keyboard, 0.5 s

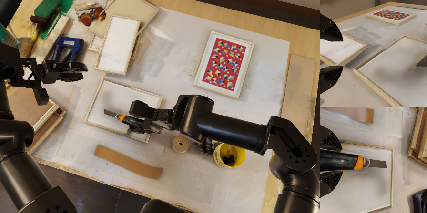R -101 923 225, -61 78 16, 26 0 97, 40. L -318 880 424, 73 62 30, -57 79 -23, 47. Camera 1007, 0 95 30, 100 0 0

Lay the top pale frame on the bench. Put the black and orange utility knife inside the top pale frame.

R> a25 f36 w14 x40 L> s1
